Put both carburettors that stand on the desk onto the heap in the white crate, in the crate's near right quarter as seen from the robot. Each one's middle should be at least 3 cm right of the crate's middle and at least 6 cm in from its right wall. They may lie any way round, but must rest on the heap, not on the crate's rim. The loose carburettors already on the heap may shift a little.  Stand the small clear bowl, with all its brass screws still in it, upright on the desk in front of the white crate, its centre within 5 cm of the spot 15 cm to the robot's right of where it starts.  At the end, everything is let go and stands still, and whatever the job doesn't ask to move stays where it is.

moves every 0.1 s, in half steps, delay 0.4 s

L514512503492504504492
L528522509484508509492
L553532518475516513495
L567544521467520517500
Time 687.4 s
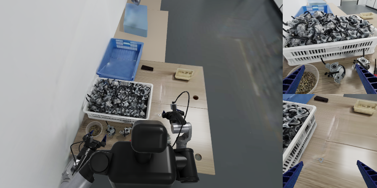C556 R562779400491557581599498512104e569775294 L426781354529528592595501470104e403718238

L564542533465522520500
L550544542465522520500
L558542544467522519500
L570544541467522521500
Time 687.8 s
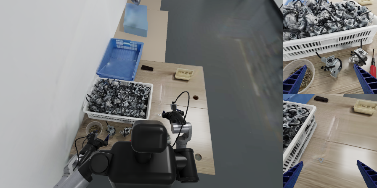C556 R562779400491557581599498512104e569775294 L435791357533552579591504460096e392718253

L587542520467522521500
L596546504465522522500e527598651
L590540500469522517500e544598626
L568530507475518515500e551574604
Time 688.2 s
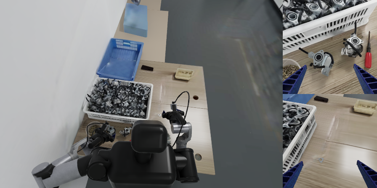C556 R562779400491557581599498512104e569775294 L446800364534573560585503448096e383722279

L537520512484510511500
L523512513490508506500
L510506506494504502500
L504500504
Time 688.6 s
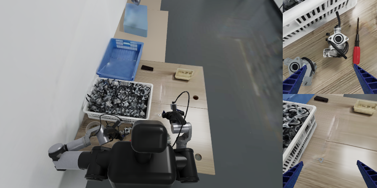C556 R562779400491557581599498512104e569775294 L462810364529589535577501436096e387737305

hold
hold
hold
L502518506
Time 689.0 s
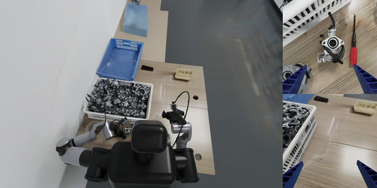C556 R562779400491557581599498512104e569775294 L465811365528591531575499434096e391741311

L504536510502502500500
L515558513
L519572517
L519564517
L515550517
L513538513
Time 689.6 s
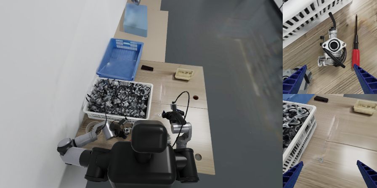C556 R562779400491557581599498512104e569775294 L466817367528590532574500433096e393744312

L508530510
L506518508
L506512506
L504506504
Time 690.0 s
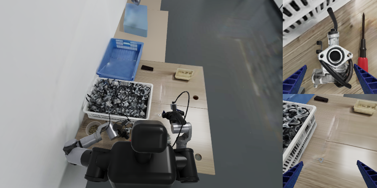C556 R562779400491557581599498512104e569775294 L469829370528591532575500433096e399751313

hold
hold
hold
L502500500500502500460
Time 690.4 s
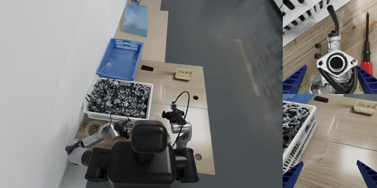C556 R562779400491557581599498512104e569775294 L470832371528591532575500433096e400753313

L502500500500502500460
L500500500500500500460
L500500500500500500460
L500500500500500500460
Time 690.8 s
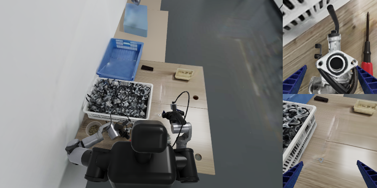C556 R562779400491557581599498512104e569775294 L470832371528591532574500433082e400753313

L500500500500500500460
hold
hold
hold
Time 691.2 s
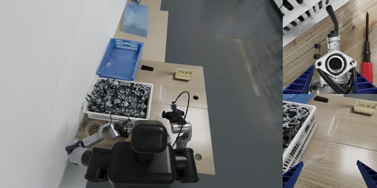C556 R562779400491557581599498512104e569775294 L470832371529591531574500433066e400752313

hold
L500476500
L500452500
L502414508502496500490
L504392508502492500490
L509374514504484498490
L507368516504474498490
L513368527504470500490
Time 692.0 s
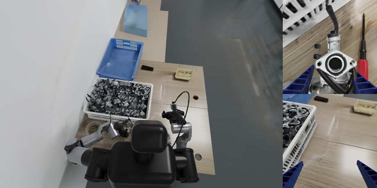C556 R562779400491557581599498512104e569775294 L469823370527591530575499434066e399749315

L518372537504468500490
L541406572506472498490
L553444602504474500490
L555476614500476500490e578462585
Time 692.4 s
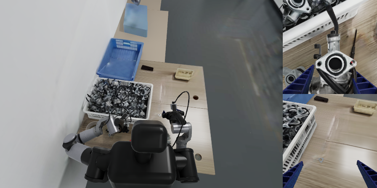C556 R562779400491557581599498512104e569775294 L470798373520592534586500449066e401744325

L555490618502478500490e575454573
L553496616502480500490
L557498614500480500490
L546502600500480500490
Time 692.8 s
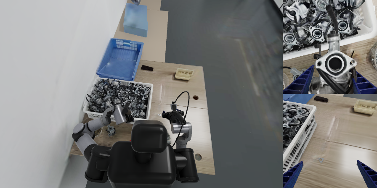C556 R562779400491557581599498512104e569775294 L480785391514591539594499467066e415740341

L540506586500482500490
L525520559500490502490
L518530539
L507530520
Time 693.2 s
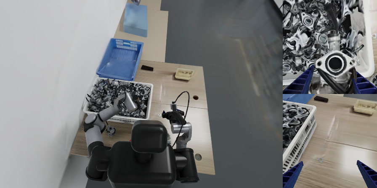C556 R562779400491557581599498512104e569775294 L492786416508591541598500482066e434734352

L502518510
L502508504
hold
hold
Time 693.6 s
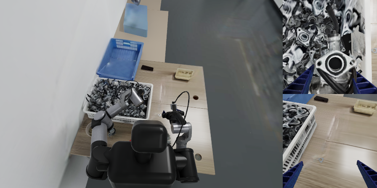C556 R562779400491557581599498512104e569775294 L495791423506591541599500485066e443732354

hold
hold
L500504500
L500506500
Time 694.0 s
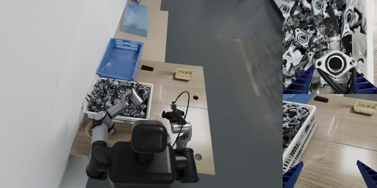C556 R562779400491557581599498512104e569775294 L495792423506591542599501485066e443733354

L500506500
L502508500
L500510500
L500508500
L500508500
L500510500
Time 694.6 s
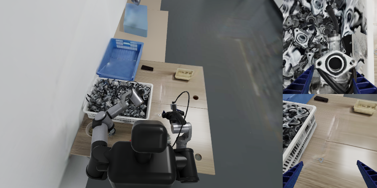C556 R562779400491557581599498512104e569775294 L496793423506591542599500485066e443734354

L500508498
L500508498
L502508500
L502508500
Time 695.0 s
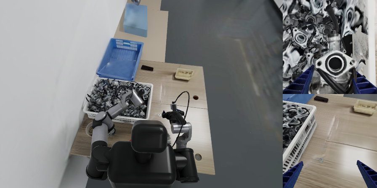C556 R562779400491557581599498512104e569775294 L495795423506591542599500485066e444734354

L500500500
L500500500
hold
hold
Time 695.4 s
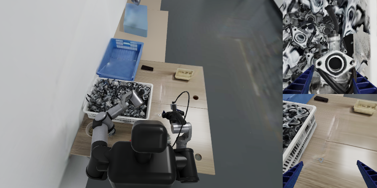C556 R562779400491557581599498512104e569775294 L495796424506590542599500486066e444735354

hold
hold
L500500500500500500521
L500500500500500500521
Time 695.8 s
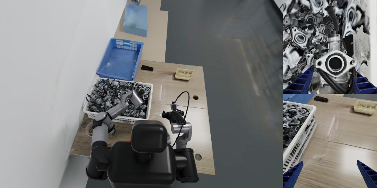C556 R562779400491557581599498512104e569775294 L495796424506591542599500485066e444735354

L500500500500500500517
hold
hold
hold
hold
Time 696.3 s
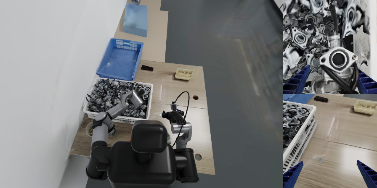C556 R562779400491557581599498512104e569775294 L495796424506591542599500485085e444735354

L500484490
L497466482
L495434472
L492412464
L497416470
L497434474
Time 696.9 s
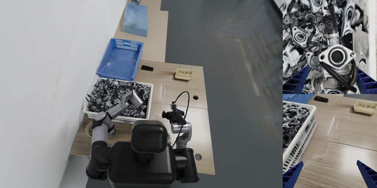C556 R562779400491557581599498512104e569775294 L495793422506591542599501485086e442733354

L497464486
L498488498e492486502
L498498500e494488502
L498498502
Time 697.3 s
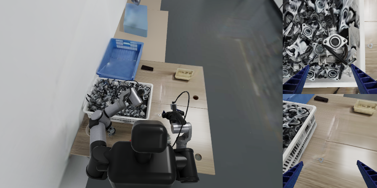C556 R562779400491557581599498512104e569775294 L494777414506591542599500485086e438729355

hold
hold
hold
hold
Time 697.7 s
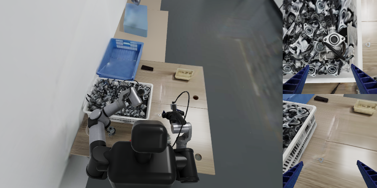C556 R562779400491557581599498512104e569775294 L494776414506591542599500485086e436728355

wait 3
L483510485500492500510
L467522469500486500510
L444542446500478502505
L429554431500472500500e429518473
L424558421498472500500e423510469
L423556423500472502500
L425556423500470502500
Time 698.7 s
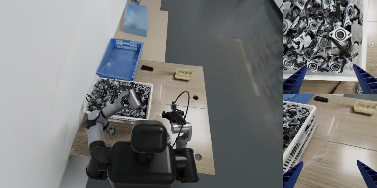C556 R562779400491557581599498512104e569775294 L485781407500590543600500500095e429731352

L424558421498470502500
L424556421498470500500e440498461
L424556421498470500500e438488461
L425554423498472502500
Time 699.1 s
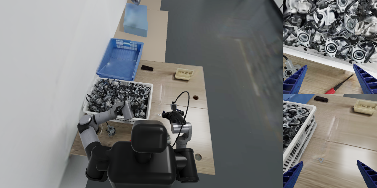C556 R562779400491557581599498512104e569775294 L471791393491590542598500521095e417734345

L426558419498470500500
L437548433498474500500
L449540442498480500500e467490469
L466526463500486500500e477482485
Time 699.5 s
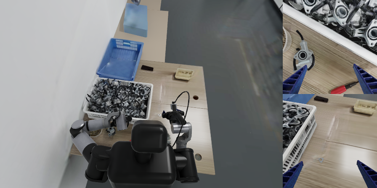C556 R562779400491557581599498512104e569775294 L455802378482590539590500543095e405735337

L475516475498494502500
L489506488
L496504494
hold
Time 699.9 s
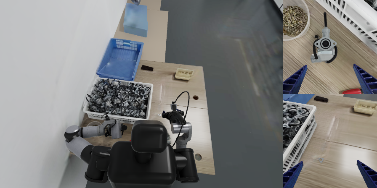C556 R562779400491557581599498512104e569775294 L444811366475590535582500558095e399736329

hold
hold
L494518504
L488534509500504500500
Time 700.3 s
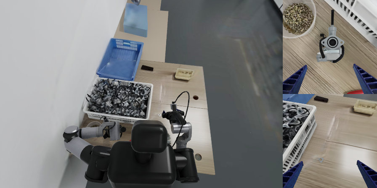C556 R562779400491557581599498512104e569775294 L443812365475591534581500558095e397735328

L481554515
L477566521
L481562519
L485552515
L489540513
L492530508
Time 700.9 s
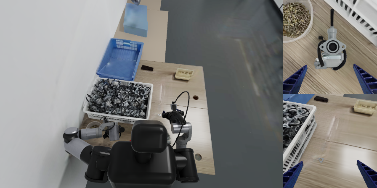C556 R562779400491557581599498512104e569775294 L440822369476590535582500557095e397737326

L496520506
L498514504
L500506502
L500502500
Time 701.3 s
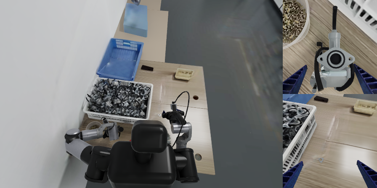C556 R562779400491557581599498512104e569775294 L437830372475590535582500557095e398740325

hold
hold
L500502498500502500460
L500502498500502500460
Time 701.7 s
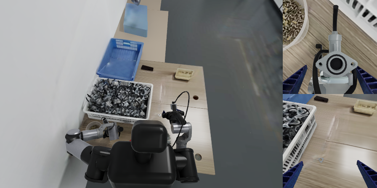C556 R562779400491557581599498512104e569775294 L437832372475590535582500557095e398741325

L500500500500500500460
L500500500500500500460
L500500500500500500460
L500500500500500500460
hold
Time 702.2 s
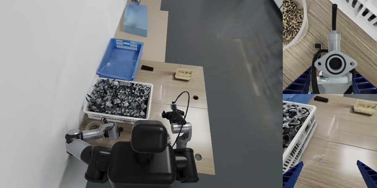C556 R562779400491557581599498512104e569775294 L437832372476590535582500557066e398741325

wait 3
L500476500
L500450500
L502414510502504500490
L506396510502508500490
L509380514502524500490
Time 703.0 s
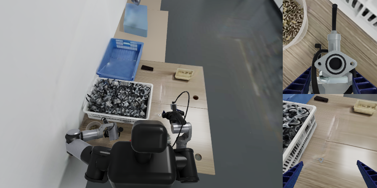C556 R562779400491557581599498512104e569775294 L437831371476591534582501557066e397739325

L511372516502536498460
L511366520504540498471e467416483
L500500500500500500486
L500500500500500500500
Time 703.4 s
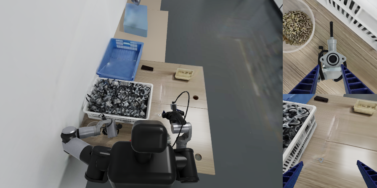C556 R562779400491557581599498512104e569775294 L437808372480591536589502546022e393729326

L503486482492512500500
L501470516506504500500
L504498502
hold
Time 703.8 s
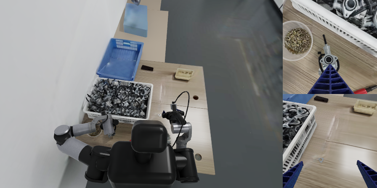C556 R562779400491557581599498512104e569775294 L438801371483592535593502538000e390722325

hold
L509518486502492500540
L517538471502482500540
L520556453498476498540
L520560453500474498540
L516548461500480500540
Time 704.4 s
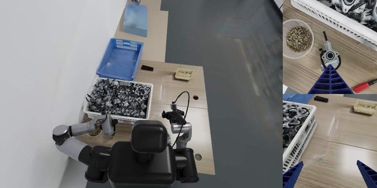C556 R562779400491557581599498512104e569775294 L438800372482591538591501541021e391724325

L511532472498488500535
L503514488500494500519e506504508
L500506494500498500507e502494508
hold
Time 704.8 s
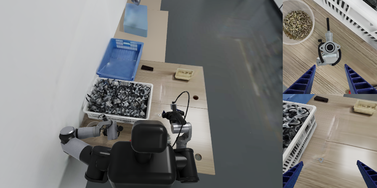C556 R562779400491557581599498512104e569775294 L442809365477591536584499554076e394732326

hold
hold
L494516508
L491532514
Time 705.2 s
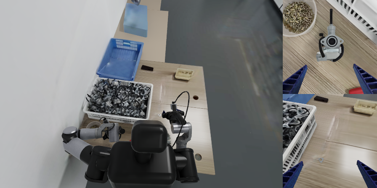C556 R562779400491557581599498512104e569775294 L442811363477591535583499556095e396734327

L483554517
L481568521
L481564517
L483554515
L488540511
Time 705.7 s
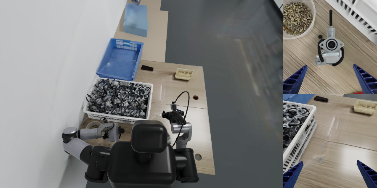C556 R562779400491557581599498512104e569775294 L440819367477590536583499556095e396736326

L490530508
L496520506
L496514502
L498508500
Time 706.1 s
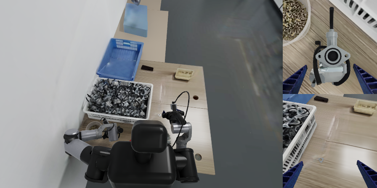C556 R562779400491557581599498512104e569775294 L438828370477591535582499557095e397739325

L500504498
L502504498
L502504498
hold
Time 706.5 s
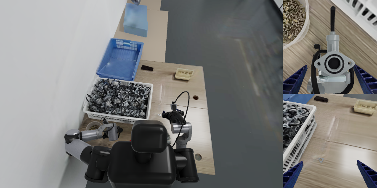C556 R562779400491557581599498512104e569775294 L437831371476591535582499557095e397740324

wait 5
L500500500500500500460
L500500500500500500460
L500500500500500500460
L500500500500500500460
